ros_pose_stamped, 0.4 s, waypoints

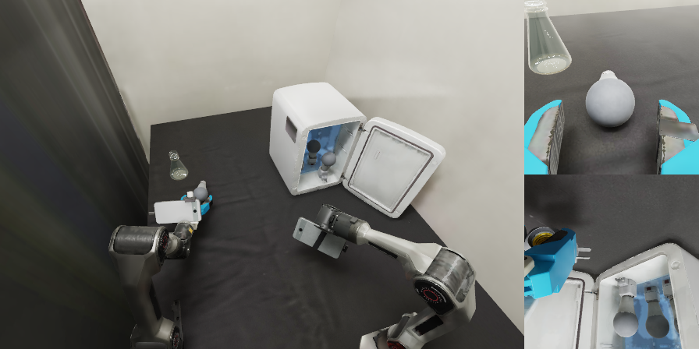R 372 -214 77, 47 -28 -84, 53 85 2, 40. L 500 302 54, 96 -1 -29, -1 -100 0, 85. Camera -130 76 869, 68 -3 -73, -2 -100 3
right_pose: {position: {x: 0.3723, y: -0.2138, z: 0.0771}, orientation: {x: 0.268, y: 0.920, z: -0.070, w: 0.276}}
right_gripper: {position: 0.0397}
left_pose: {position: {x: 0.5000, y: 0.3016, z: 0.0540}, orientation: {x: 0.802, y: -0.007, z: 0.598, w: 0.003}}
left_gripper: {position: 0.0848}

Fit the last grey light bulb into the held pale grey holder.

right_pose: {position: {x: 0.3696, y: -0.2135, z: 0.0814}, orientation: {x: 0.266, y: 0.921, z: -0.071, w: 0.276}}
right_gripper: {position: 0.0000}
left_pose: {position: {x: 0.5001, y: 0.3016, z: 0.0543}, orientation: {x: 0.802, y: -0.007, z: 0.598, w: 0.003}}
left_gripper: {position: 0.0860}
